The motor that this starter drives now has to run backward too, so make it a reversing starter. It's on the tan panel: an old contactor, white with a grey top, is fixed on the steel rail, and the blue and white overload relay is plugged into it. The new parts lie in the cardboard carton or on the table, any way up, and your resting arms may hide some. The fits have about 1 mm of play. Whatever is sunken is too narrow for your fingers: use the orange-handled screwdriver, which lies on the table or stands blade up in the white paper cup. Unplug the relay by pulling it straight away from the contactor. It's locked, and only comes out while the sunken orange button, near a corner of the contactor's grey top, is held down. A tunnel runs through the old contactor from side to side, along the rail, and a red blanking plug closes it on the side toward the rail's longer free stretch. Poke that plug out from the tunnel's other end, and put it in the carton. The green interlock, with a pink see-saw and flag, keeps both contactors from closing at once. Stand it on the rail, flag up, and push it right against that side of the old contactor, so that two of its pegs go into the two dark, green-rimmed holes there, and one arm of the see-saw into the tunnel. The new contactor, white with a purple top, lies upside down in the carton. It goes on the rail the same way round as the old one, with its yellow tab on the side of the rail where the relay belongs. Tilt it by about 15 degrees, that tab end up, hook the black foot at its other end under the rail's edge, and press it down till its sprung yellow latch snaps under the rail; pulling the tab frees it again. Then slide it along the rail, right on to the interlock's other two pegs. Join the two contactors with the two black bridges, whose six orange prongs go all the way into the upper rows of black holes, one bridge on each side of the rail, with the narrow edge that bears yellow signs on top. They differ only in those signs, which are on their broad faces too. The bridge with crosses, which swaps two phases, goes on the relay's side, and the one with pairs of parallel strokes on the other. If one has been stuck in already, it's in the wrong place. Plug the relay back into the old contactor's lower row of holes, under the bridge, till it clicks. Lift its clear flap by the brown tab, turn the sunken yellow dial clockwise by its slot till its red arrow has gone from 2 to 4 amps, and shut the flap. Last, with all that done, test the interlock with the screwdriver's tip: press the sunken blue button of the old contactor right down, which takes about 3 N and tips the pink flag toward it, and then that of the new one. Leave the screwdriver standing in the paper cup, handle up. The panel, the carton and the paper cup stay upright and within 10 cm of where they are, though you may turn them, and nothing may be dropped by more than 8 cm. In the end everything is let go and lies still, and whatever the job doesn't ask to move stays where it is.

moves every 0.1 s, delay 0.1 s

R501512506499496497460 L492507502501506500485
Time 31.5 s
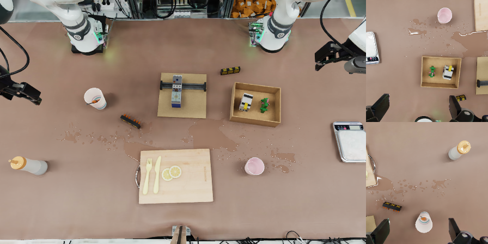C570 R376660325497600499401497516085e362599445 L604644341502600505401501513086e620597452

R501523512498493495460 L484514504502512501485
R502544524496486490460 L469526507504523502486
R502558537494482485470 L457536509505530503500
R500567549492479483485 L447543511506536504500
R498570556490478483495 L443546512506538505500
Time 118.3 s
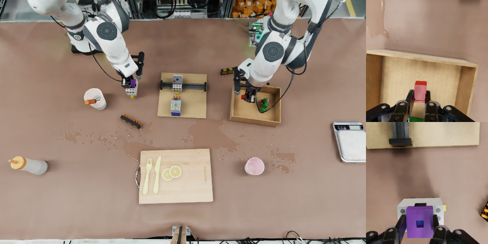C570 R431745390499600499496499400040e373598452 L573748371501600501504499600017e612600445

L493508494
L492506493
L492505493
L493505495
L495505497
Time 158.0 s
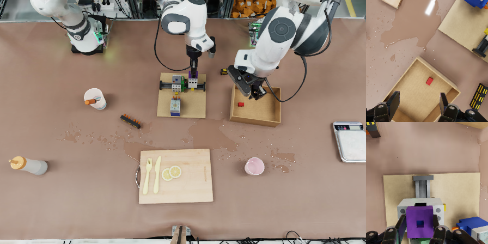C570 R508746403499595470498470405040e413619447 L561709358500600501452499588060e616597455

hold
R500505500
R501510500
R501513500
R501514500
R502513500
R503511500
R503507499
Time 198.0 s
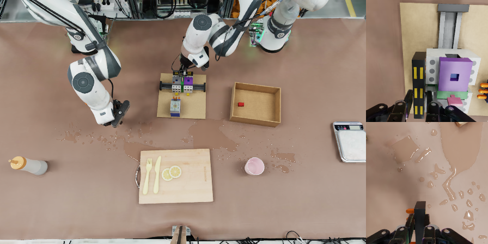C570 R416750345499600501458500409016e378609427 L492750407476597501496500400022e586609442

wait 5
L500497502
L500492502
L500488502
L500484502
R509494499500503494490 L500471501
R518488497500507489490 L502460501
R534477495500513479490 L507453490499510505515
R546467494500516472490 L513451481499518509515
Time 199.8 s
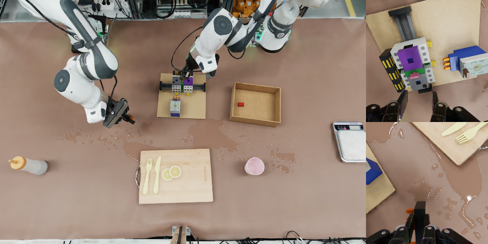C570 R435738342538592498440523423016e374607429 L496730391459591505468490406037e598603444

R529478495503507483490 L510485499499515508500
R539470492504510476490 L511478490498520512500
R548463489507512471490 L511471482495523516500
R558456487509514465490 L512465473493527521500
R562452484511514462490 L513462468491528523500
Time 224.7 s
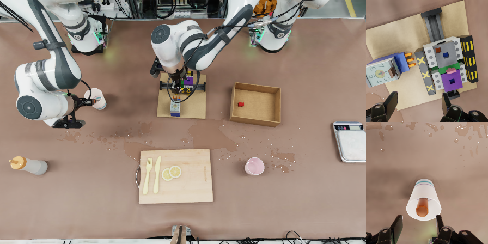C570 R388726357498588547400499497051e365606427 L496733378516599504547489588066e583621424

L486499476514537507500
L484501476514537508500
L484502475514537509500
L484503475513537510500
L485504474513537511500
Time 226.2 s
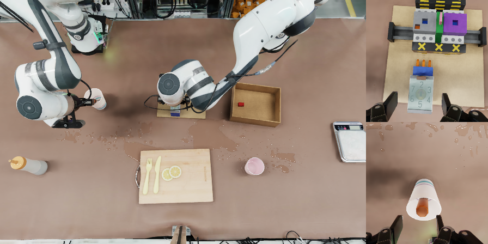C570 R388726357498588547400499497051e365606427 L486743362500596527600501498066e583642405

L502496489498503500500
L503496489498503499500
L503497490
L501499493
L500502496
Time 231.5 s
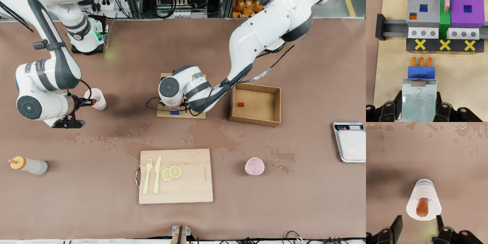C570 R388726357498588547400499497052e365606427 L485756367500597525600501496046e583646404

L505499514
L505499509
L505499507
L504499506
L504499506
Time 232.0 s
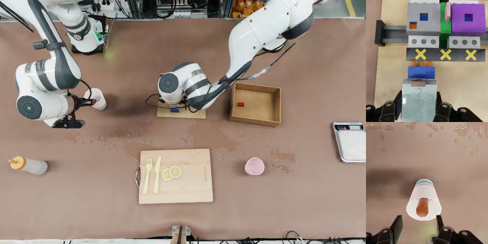C570 R388726357498588547400499497052e365606427 L485756369501597525600500495046e583645404

L504499506
L504499504
L504499503
L503499500
L502499499
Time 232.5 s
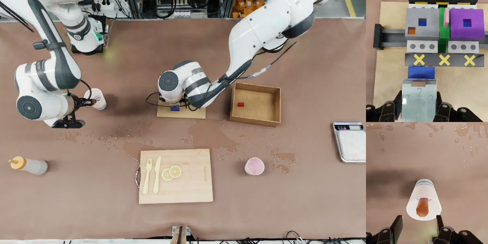C570 R388726357498588547400499497052e365606427 L486756371502597525600500495046e583644404

L502499498
L501499497
L500499497
L500499497
L500499497
L500499497
L500499497
L500499497
L500500499
L499501501499501501490
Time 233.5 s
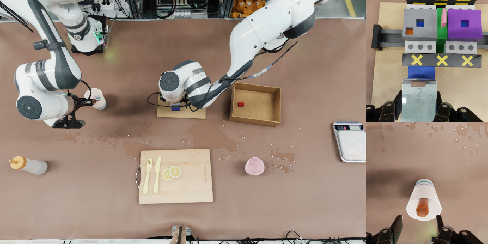C570 R388726357498588547400499497052e365606427 L487756370502597525600500495046e584644404

L499501503
L499501506
L499501508
L500501510
L500501512
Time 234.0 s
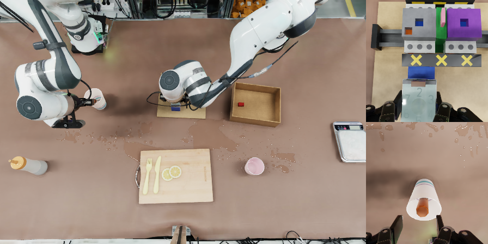C570 R388726357498588547400499497052e365606427 L487756370501597524600500494046e584643404

L500501514
L499501513
L499501513
L499501513
L499501513
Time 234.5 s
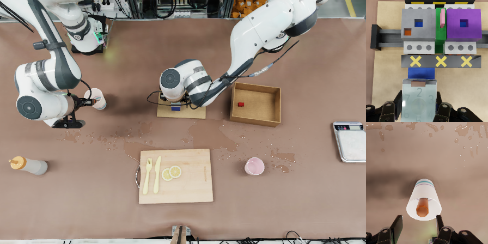C570 R388726357498588547400499497052e365606427 L487756371501597522600501494046e585642405

L499501513
L499501513
L499501513
L499501513
L499501513
L499502513
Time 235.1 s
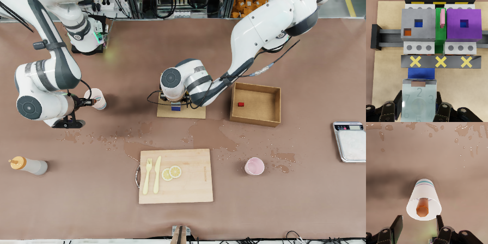C570 R388726357498588547400499497052e365606427 L487756371500598522600501495046e585641405

L499502513503500499490
L499502513503500499490
L499502513503500499490
L499502513503500499490
L499502513503500499490
L499501509503500499490
L499501506503500499490
L499500502503500499490
L498500499503500499490
L498500496503500499490
L498499493503500499490
L498499493503500499490
L498499493503501499490
L496499493
L495499493
L495499496
L495500498
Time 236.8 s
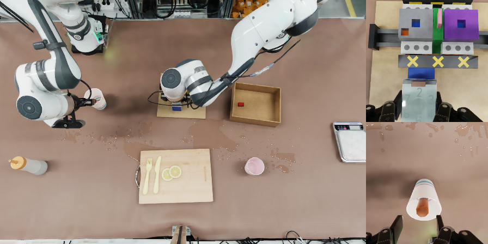C570 R388726357498588547400499497052e365606427 L488756371502597523600500495046e585642405

L494500498
L493500498
L493500498
L493500498
L493500498
L493500498
L493500498
L494499498
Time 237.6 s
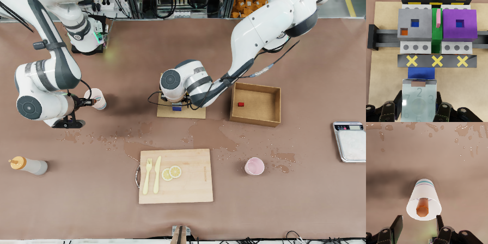C570 R388726357498588547400499497052e365606427 L488756370503597524600499493046e585643404

L494499498
L494499498
L495499498
L497499498
L499499498
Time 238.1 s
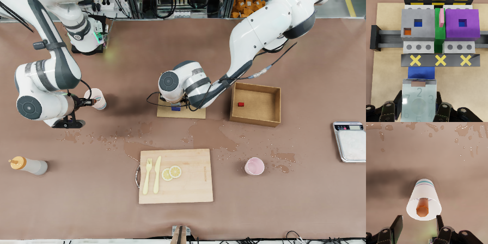C570 R388726357498588547400499497052e365606427 L486756371502597525600499493046e584644404

L500499498
L500499498
L500499498
L500499498
L501499498
L501499498
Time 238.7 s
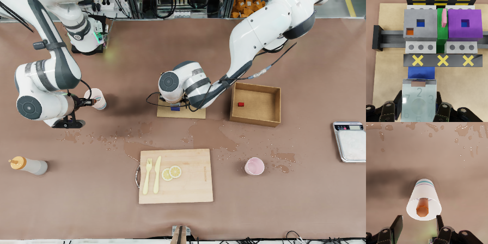C570 R388726357498588547400499497052e365606427 L486757370501597525600500494046e584644404

L502499498
L502499499
L502499499
L502500500
L503501501500499500490
L503501503
L503501506
L503501508
L503501511
L504501513
L504501515
L505501514
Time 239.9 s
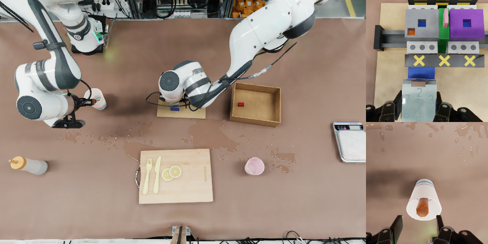C570 R388726357498588547400499497052e365606427 L486756371500597525600501494046e584644404

L505501514
L505501514
L505502514
L505502514
L504502514
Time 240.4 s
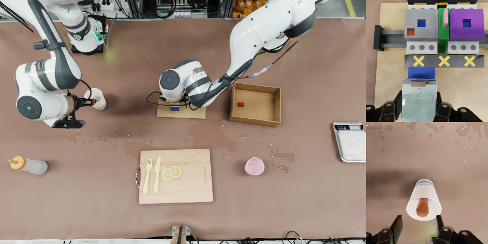C570 R388726357498588547400499497052e365606427 L486756371501597524600501494046e584643405

L503501511
L502501505
L502501501
L502501498
L502501497
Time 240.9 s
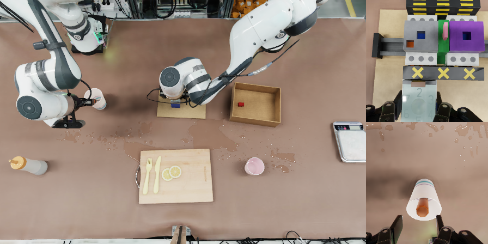C570 R388726357498588547400499497052e365606427 L486757375501597525600501495046e585641405

L502500497
L501501498
L501501498
L501501498
L501501498
L501501498
L501501498
L501500501
L501500504
L501500506501500499490
L502500509
L501500509
L501500509
L501500509
L501500509
L501500509
L501500509
L501500509
L501500509
L501500509
L501500509
L501500509
L501500509
L501500509
L501500509
L501500509
L501500505
L501500501
L501500498
L501500495
L500500495
L500500495
L500500495
L500500495
L500500495
L500500495
L500500495
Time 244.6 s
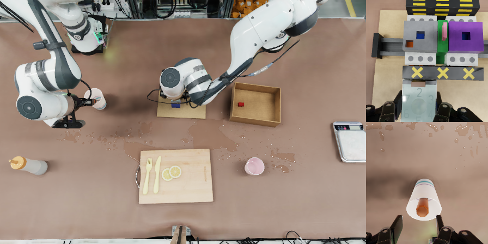C570 R388726357498588547400499497052e365606427 L486757375501597526600500495046e585642405

L500500495
L500500495
L500500495
L500500495
L500500495
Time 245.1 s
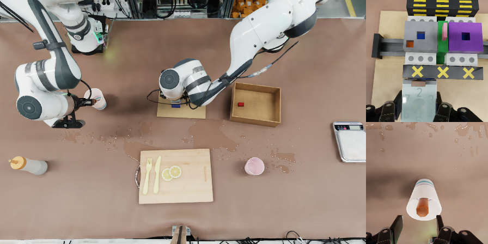C570 R388726357498588548400499497052e365607426 L487757375502596527600500496046e585643404

L500500495
L500500495
L500500496
L500500496
R499510504502498499500 L501500498
R498521508504497498500 L501499499500500500490
R498527510505496498500 L501499499500500500517
R498529512504496498500 L501499499500500500517
R498527511502496498500 L501499499500500500517
R499523510500496498500 L500499501500500500511
R498520511499497498500 L495497507
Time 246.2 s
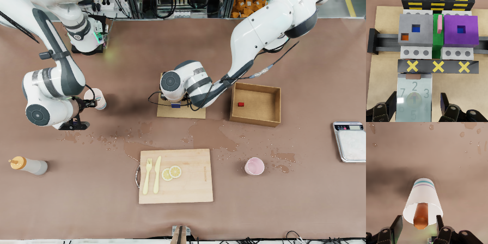C570 R388736361497585553400499496052e366610422 L488757372502596526600499495063e585643404

R498518512498497498500 L493496511
R498512511498497498500 L494497511
R499508508498497499500 L496497508
R499504506498497499500 L498488503
R499503504498497499500 L500479498
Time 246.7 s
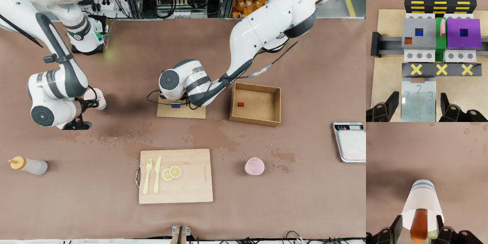C570 R387739363497584553400500496052e366610421 L486756374502596527600500494063e585641405

R499503504497497499500 L501464494498498500500
R499503504497497499500 L502451492495498500500
R499502505498497499460 L504453502485498501500
R498500505499498499460 L507459514476498501500
R498497504499499500460 L511470524470499501500
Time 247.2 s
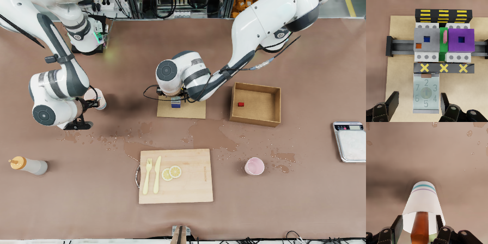C570 R388741363497585552400501494029e366610421 L483742374500599515600501496063e586633411

R498495502499500500465 L515478529467500500500
R498495501499500500477 L517484524472500500500
R498496501499500500478 L517488515477500500500
R498498500500500500478 L515492503484500501500
L512496495490500501500
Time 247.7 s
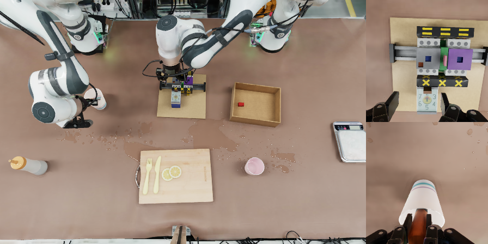C570 R387739364497586551400501493022e366609423 L485736384501599488600499496063e588619422

L508500491494501501472
R500502499 L505501491496501501472
R500502499 L503502492496501502474
R501502500 L501501494496501502488
R501502500 L502501496497501501500
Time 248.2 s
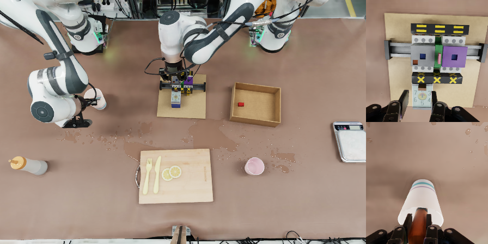C570 R387739364497586551400501493022e366609423 L487736382500599485600499496034e589617425

R501502500 L502499499
R501502500 L502497499
R501502499 L501497500
R501502499 L501498500
hold
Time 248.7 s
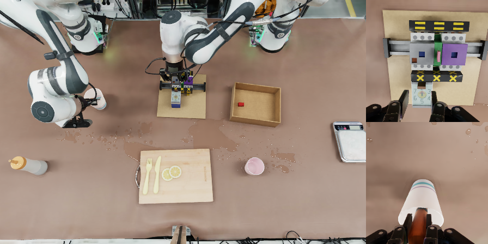C570 R387739364497586551400501493022e366609423 L487736382500599483600499496034e589616425

hold
R500494499
R501487498
R501474495
R501462493
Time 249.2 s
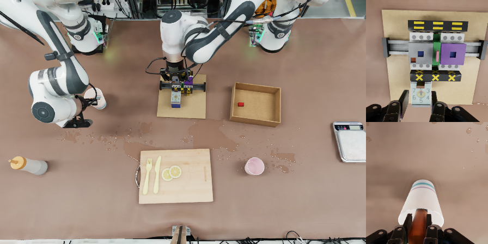C570 R387738364497585552400501493022e366608424 L488736382500599483600499496034e589616426

R501449490
R501440488
R501436488
R502436489
R502446491
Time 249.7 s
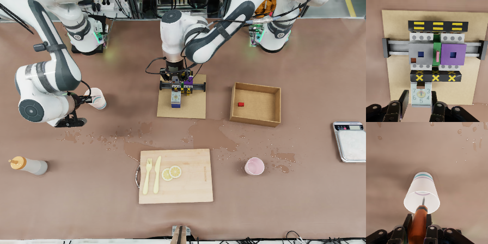C570 R387721360496585553400500493022e365607426 L487736382500599483600499496034e589616426

R502457493
R502472496
R502484498
R503490500
R503492501
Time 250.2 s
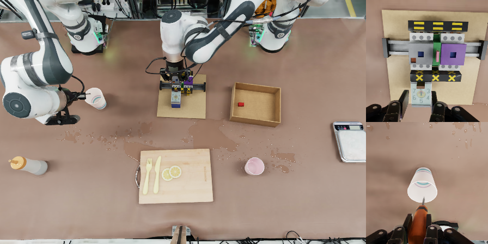C570 R387712358496585552400500492022e365605429 L487736382500599483600499496034e589616426

R503492501
R502492500
R502493500
R502493500
R501495500
R501497501
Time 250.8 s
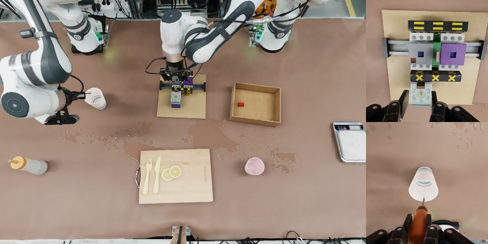C570 R387711358497585552400501493022e365605429 L487736382500599483600499496034e589616426

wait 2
R500502501
R500502501
R500502501
R500502501
R500502501
R500502501
R500502501
R500502501
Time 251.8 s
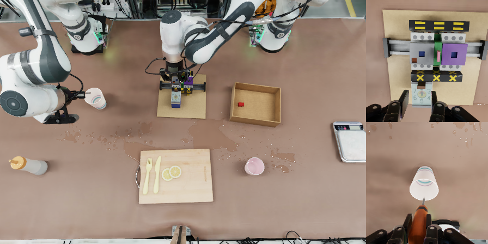C570 R387710358497585552400501493022e365605430 L487736382500599483600500496034e589617425

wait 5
L500509497503499500500
L500518494505499501500
L500525493505499501500
L500529493505500501500
L499521495503500501500
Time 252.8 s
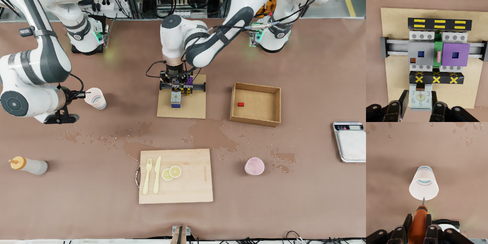C570 R387710358497585552400501493022e365605430 L487741381500599486600499497034e588619423

L498512496
L498503497
L499498497
L500496497
L500497498
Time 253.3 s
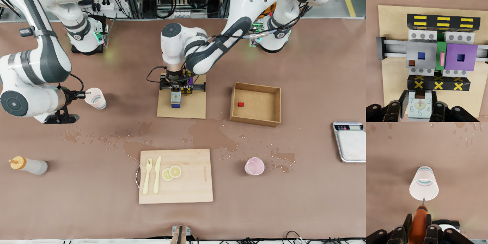C570 R387710358497586552400501493022e365605430 L487745380500599488600500498034e587622420

L501497498500502500466
L501498499500502500466
L502498499500501500468
L502499499500500500483
L502499500500500500485
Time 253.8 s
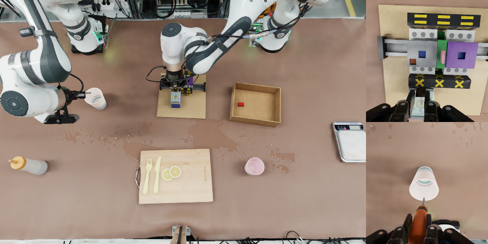C570 R387710358497585552400501493022e365605430 L487745380499599488600500497016e587622420

L502499500500500500485
L502499500500500500485
L502499500
L502499500
L502499500
L502499500
L502493496505500500490
L502486493510500500490
L502481488514500499490
L501477484517499499490
L499478478518499498490
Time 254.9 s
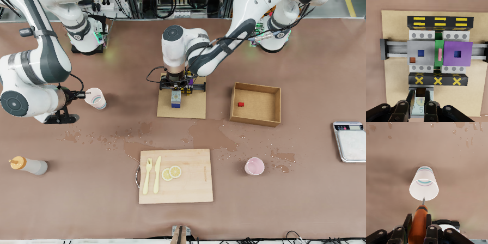C570 R387710358497585552400501493022e365605430 L487741379498600498600502495016e589623418

L499482475519499498490
L499487473520499498490
L498491474521500498490
L497496474521500498490
L497499473521499498490
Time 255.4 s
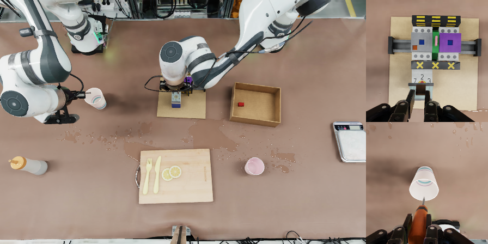C570 R387710358497585552400501493022e365605430 L487734371500598518600501495016e589630411

L497502476519499498490
L497505479516499499490
L497507484513499499490
L497508487510500499490
L497508489509500498490
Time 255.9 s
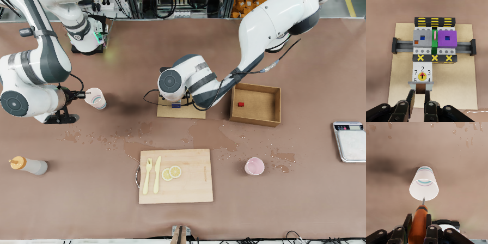C570 R387710358497585552400501493022e365605430 L487733364500594534600502496016e586641405

L497508490508500498490
L498508491507500499490
L498508491506500499490
L498508492505499499490
L498508494504499499490
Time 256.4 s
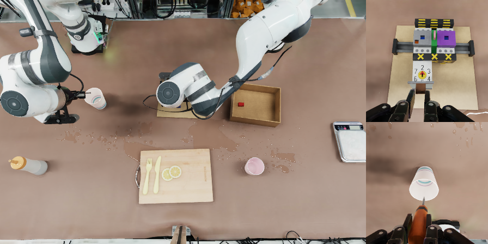C570 R387710358497585552400501493022e365605430 L487733362501592540600501495016e582648403

L498507495
L498507496
L498507496
L498507496
L498507497501499500515
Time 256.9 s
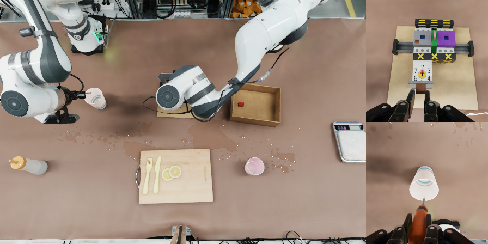C570 R387710358497585552400501493022e365605430 L487734362502591542600500496016e581650403

L499507497501499500515
L499507497500499500515
L498505500500500501507
L496499503
L495495504
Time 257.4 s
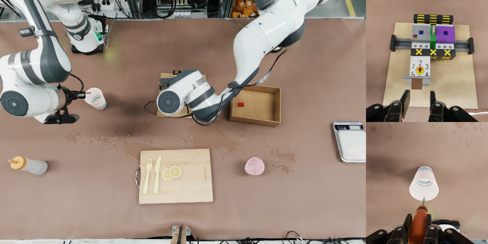C570 R387710358497585552400501493022e365605430 L488737360502591542600500496031e580653402

L496493504
L498493503
L501495502
L503496500
L504498500
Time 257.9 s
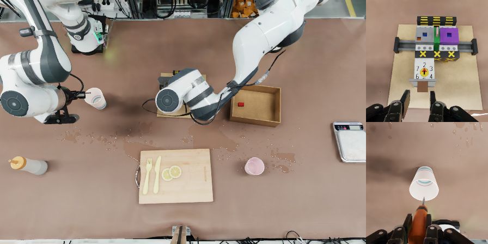C570 R387710358497585552400501493022e365605430 L486736361500591542600502496031e580653403

L504489496
L504480492
L504476490
L504473489
L502481493
